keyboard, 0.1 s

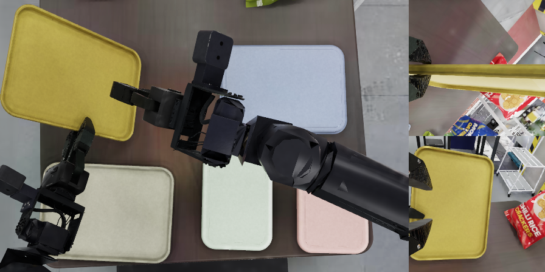R -131 728 158, -63 69 36, 72 69 -4, 43. L -249 891 120, 12 47 87, 74 -63 24, 13. Camera 851, 1 99 10, 100 -1 0

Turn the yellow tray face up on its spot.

R> d25 f13 s1 i1 q1 l2 L> d15 f5 s1 k2 q1 l6 x13
